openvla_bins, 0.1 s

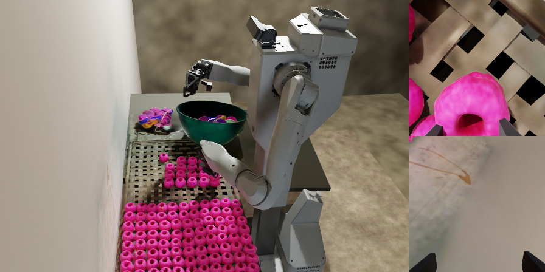R -89 -226 1912, -35 66 -67, 16 -66 -73, 63. L 48 202 1968, 20 67 71, 72 39 -57, 33. Camera 1332, 0 -83 -56

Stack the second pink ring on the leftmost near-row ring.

128 128 128 128 128 128 177 127 128 128 129 129 127 169
